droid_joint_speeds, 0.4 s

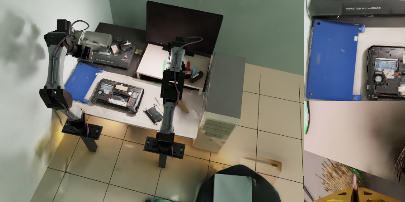R joints 4 112 99 -73 -1 -15, 384 -202 128, 6 2 -100, 33 -94 0, 3. L joints 13 77 97 -83 6 11, 275 276 306, 47 -1 -88, 1 -100 1, 94. Camera -473 -274 1284, 49 12 -86, 23 -97 0

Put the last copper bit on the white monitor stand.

[0.02, 0.38, 0.48, -0.10, 0.00, 0.26, 1.00, 0.00, 0.00, 0.00, 0.00, 0.00, 0.00, 0.00]
